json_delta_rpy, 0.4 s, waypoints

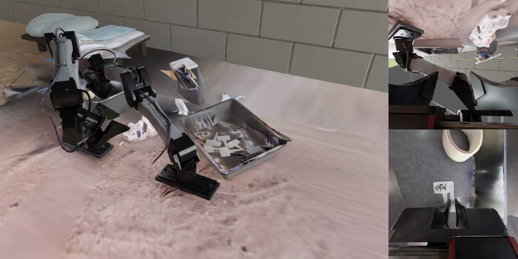R 265 374 78, 27 64 -72, 95 -6 29, 11. L 2 35 197, 65 -34 -68, 51 86 6, 87. Camera -699 -635 790, 73 39 -56, 47 -88 -1

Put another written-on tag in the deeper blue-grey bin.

{"right": {"position": {"x": 5.9, "y": 3.6, "z": -4.2}, "rotation": {"roll": 1.2, "pitch": -1.0, "yaw": -1.2}, "grip": 0.00}}
